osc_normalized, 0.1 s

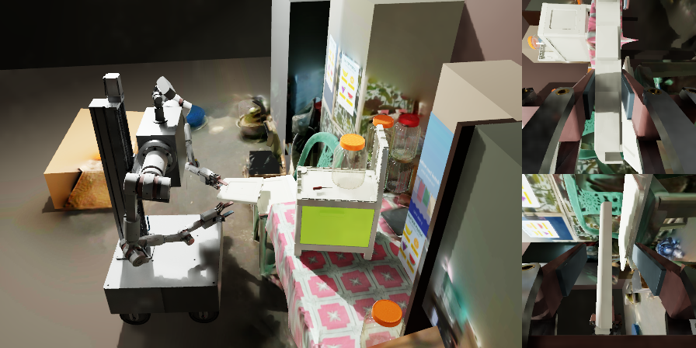R 346 129 -103, 78 62 -1, -1 0 -100, 54. L 308 318 -94, 75 -66 -1, -2 0 -100, 24. Base. Head 20 52. Camera 446 -1847 1467, 3 83 -56, 100 -3 0

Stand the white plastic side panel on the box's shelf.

[0.013, 0.012, 0.004, -0.003, 0.004, 0.001, -0.40, 0.018, -0.002, -0.001, 0.000, 0.000, 0.000, 1.00, 0.000, 0.000, 0.000, 0.000, 0.000]
